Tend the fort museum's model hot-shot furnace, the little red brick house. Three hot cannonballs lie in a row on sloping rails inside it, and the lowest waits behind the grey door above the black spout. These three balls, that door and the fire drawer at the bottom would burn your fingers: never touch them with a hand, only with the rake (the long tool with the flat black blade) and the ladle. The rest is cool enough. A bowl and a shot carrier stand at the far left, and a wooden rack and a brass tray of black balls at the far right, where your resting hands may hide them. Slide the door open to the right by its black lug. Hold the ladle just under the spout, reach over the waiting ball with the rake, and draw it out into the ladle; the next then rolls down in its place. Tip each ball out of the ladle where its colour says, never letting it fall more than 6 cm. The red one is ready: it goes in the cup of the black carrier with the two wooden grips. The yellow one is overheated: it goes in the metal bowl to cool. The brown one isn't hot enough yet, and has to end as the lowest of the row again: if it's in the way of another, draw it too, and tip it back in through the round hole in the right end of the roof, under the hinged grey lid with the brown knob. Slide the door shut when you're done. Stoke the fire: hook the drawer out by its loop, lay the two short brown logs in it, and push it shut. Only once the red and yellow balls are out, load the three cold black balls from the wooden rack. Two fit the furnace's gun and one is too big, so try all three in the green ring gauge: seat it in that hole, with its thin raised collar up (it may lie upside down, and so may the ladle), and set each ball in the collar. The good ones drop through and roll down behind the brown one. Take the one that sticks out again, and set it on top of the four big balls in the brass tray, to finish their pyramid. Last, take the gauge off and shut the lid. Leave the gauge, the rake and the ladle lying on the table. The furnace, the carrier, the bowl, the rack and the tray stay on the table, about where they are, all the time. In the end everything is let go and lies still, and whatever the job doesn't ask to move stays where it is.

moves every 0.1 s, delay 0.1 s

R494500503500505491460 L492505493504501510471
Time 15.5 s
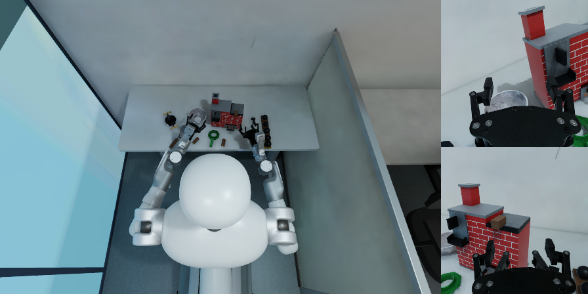C563 R538766424469489594595495530072e576781285 L471768434542492591589523461071e411778300

R488500506500511481460 L483511487508501521471
R480495506500512479470 L478515484509501525480
R479495506500511478489 L479514483509501525495
R479495507500511478500 L479514483509501525500
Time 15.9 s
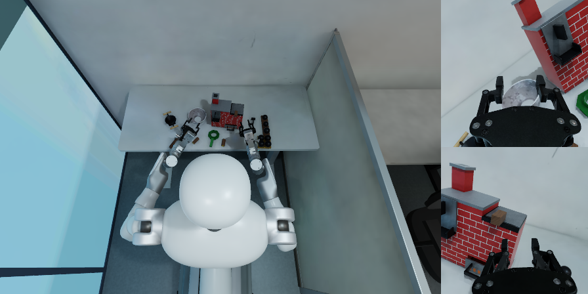C563 R534767427483497598594470516032e574781289 L465772430545493589578551465044e404775297

R479496507500512478500 L479514483509501525500
R479496507500512478500 L479515483509501525500
R479497507500512478500 L480515483509502525500
R481497507500511480500 L480515483508502525500
